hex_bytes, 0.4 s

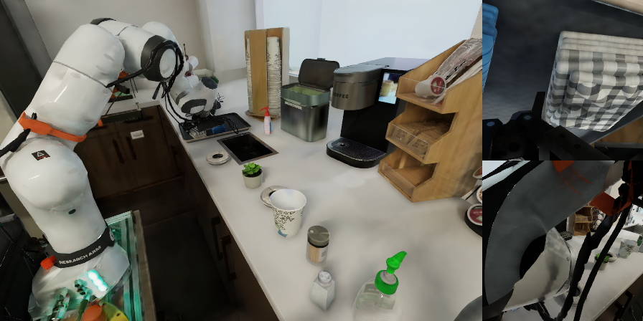R -279 452 1150, -38 78 49, -80 -2 -60, 88. Camera 484, -4 49 87, 100 9 0

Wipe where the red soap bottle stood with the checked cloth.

7FC7F980580C802801006
